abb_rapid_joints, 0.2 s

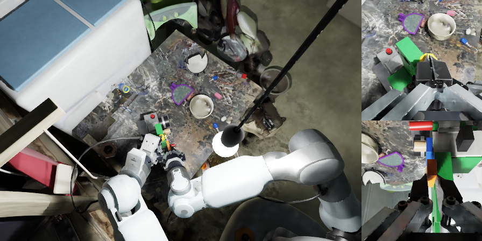R joints -107 -84 78 83 6 -17 -75, 631 -126 203, 53 -46 -71, 66 75 0, 9. L joints 117 82 -81 -46 -99 24 60, 657 -126 302, 13 -73 -67, -98 -17 0, 0. Camera 483 17 1099, 17 -28 -94, -85 -53 0
T_ROB_R: MoveAbsJ [-107.0,-83.8,77.7,83.4,6.1,-16.9,-75.1], vmax, fine, tool0;
T_ROB_R: g_MoveTo 9.3;
T_ROB_L: MoveAbsJ [117.3,82.2,-81.4,-45.9,-99.4,24.3,59.7], vmax, fine, tool0;
T_ROB_L: g_MoveTo 0.0;

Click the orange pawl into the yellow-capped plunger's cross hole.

T_ROB_R: MoveAbsJ [-107.2,-84.0,77.8,83.1,6.1,-16.7,-74.9], vmax, fine, tool0;
T_ROB_R: g_MoveTo 0.0;
